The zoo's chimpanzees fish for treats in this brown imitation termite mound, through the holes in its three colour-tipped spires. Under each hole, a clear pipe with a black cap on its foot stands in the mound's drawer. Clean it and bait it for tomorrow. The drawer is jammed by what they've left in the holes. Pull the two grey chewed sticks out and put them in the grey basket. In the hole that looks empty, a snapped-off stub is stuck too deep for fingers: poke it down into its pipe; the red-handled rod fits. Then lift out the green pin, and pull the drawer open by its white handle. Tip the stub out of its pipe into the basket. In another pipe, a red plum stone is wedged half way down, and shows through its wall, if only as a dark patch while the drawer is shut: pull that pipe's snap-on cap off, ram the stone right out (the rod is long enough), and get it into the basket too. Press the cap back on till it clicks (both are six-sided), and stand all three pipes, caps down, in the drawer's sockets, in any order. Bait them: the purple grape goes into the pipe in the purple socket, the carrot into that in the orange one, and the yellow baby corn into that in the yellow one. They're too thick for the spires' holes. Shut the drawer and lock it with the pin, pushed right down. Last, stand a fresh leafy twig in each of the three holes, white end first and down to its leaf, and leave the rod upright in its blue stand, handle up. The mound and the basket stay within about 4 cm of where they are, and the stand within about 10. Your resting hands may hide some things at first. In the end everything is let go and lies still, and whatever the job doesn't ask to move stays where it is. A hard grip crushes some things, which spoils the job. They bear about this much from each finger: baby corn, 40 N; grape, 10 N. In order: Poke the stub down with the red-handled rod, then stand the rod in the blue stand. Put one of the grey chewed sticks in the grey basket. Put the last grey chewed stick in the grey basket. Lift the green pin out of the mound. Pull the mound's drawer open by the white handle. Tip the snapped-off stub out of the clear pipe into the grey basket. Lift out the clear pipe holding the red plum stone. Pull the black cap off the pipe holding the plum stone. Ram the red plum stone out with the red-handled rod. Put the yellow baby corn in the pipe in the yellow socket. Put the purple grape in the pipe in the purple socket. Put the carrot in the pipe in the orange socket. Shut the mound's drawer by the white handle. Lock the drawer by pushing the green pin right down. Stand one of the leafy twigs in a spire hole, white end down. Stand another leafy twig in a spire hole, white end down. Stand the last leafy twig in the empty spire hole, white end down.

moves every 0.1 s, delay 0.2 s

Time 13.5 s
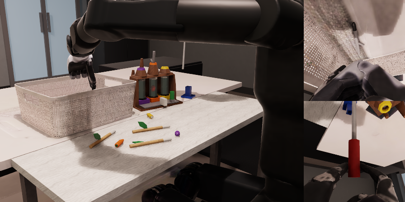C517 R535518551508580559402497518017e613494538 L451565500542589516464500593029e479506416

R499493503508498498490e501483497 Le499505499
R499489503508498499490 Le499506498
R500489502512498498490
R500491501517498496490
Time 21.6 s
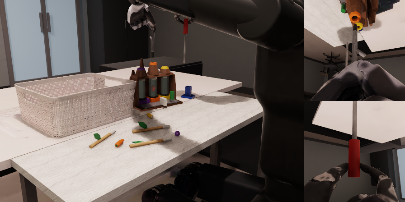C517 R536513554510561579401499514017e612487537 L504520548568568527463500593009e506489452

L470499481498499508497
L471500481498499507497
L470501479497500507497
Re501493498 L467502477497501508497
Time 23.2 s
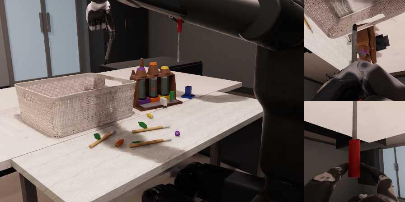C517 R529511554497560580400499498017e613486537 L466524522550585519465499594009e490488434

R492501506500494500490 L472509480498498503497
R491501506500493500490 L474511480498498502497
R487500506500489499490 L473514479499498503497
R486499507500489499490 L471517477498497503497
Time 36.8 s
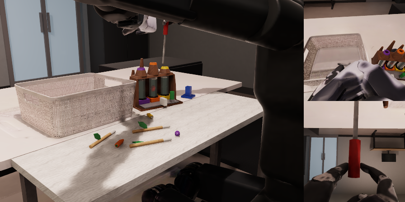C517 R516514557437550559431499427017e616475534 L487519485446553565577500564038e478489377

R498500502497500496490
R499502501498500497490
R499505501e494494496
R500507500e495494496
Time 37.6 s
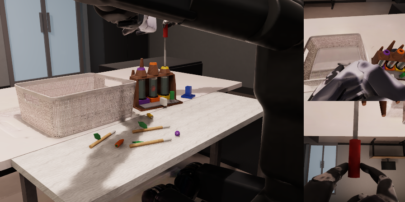C517 R516517558440557556432500427017e613473533 L487519485446553565577500564039e478489377

hold
R501502500
R501505501
R501507501
R502507501
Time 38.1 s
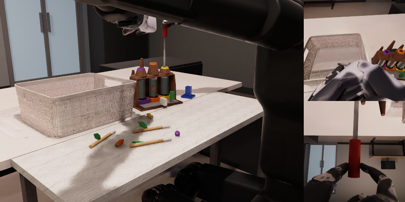C517 R515517557439557556432499427017e613473533 L487519485446553565577500564039e478489377

R502508501
R502509501
R501507501e497498498
R502506501e497497498
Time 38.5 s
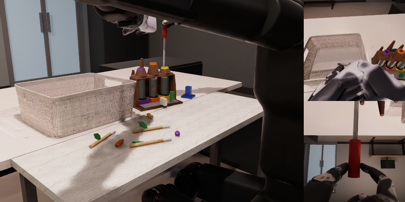C517 R515517557439556556432499427017e612474533 L487519485446553565577500564039e478489377

R502505500
R501505500
R502505500
R502505500
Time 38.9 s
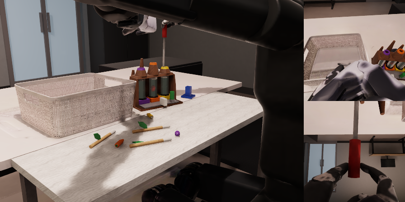C517 R515517557438555556432498427017e612473532 L487519485446553565577500564039e478489377

R501504500
R501504500
R501504500
R501504500
R501504500
R501503500
R501503500
R501503500
R501503500
R501503500
R501502499
R501502499
R501502500
R501502500
R501502500
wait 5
R501495500
R501489501
R501486502
R499482504
R495479503501500504490
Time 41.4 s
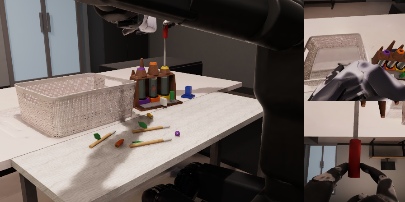C517 R516518557441558555432500427017e612472532 L487519485446553565577500564039e478489377

R494481503502500504490
R494485503502500505490
R495487502502500505490
R495487502502500505490e497493496
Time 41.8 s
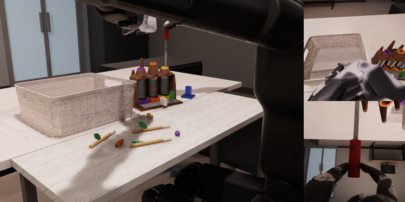C517 R517519557442560555432501427017e611472532 L487519485446553565577500564039e478489377

R494484502502500505490e497492496
R494484501502500504490
R493481501502500505490
R494481502502500505490
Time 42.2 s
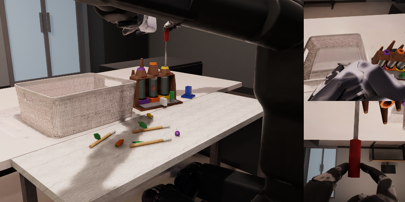C517 R517520558442560554432500427017e611472531 L487519485446553565577500564039e478489377

R494481502502500505490
R496486501502500504490
R497490501501501503490
R498494500
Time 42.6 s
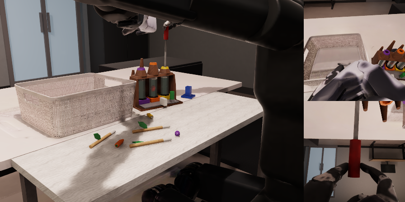C517 R516519558441559555432500427017e611471531 L487519485446553565577500564039e478489377

R498496500
R499497500
hold
hold
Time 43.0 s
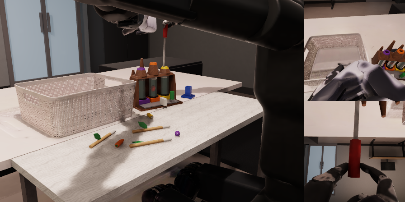C517 R515517558440558555432500427017e611471531 L487519485446553565577500564039e478489377

hold
R503498501
R505497502
R506497503
R505499502
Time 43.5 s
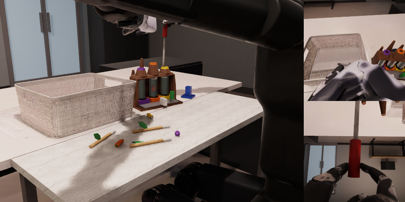C517 R516516558440557556432499427017e611471531 L487519485446553565577500564039e478489377

R504501501
R503503500
R502503500
R501503500e498497498
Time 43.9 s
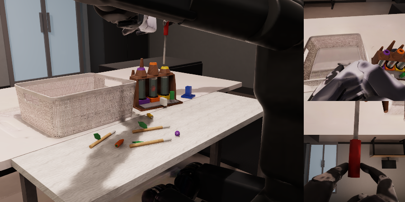C517 R517515559440556556431499427017e612470531 L487519485446553565577500564039e478489377

R501503500
hold
R499500497
R499500498
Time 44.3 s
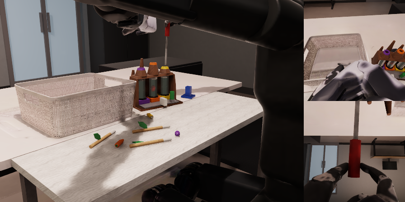C517 R518516560441557557431500428017e612470531 L487519485446553565577500564039e478489377

hold
hold
hold
hold
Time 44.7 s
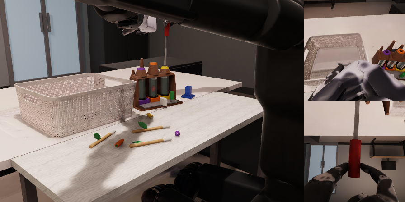C517 R517516559440557556431499427017e612469531 L487519485446553565577500564039e478489377

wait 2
R500502500
R500505500501501500490
R501506500
R501508500
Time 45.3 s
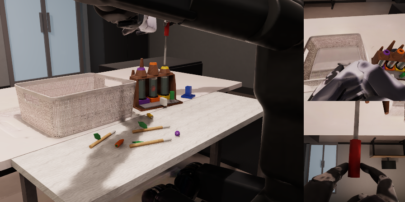C517 R517515559439556556431499427017e612469531 L487519485446553565577500564039e478489377

R501507501
R501507501
R501507501
R501506501
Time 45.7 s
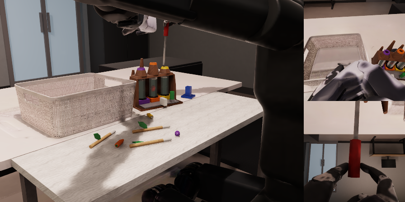C517 R517516558439555557431499427017e612469531 L487519485446553565577500564039e478489377

R501504502
R502503502
R502504501
R501504501
R501502502
R501501502
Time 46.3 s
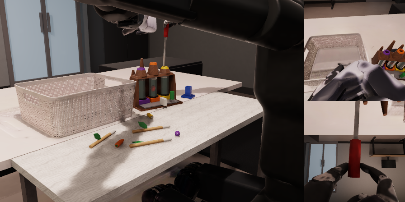C517 R517517558439556557431499427017e612470531 L487519485446553565577500564039e478489377

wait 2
R501496501
R501491501
R501491498
R501494496
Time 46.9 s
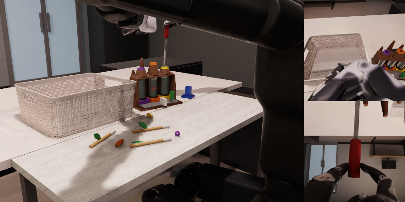C517 R517518558440557556431499427017e612470531 L487519485446553565577500564039e478489377

R501498497
R501501499
R501502501
R501503501
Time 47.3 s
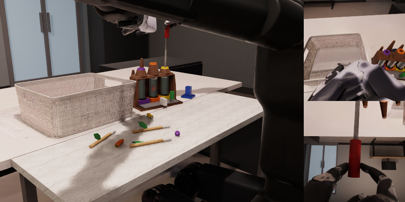C517 R517517557440557556431500427017e612469531 L487519485446553565577500564039e478489377

R500503501
R500505501
R500503501
hold
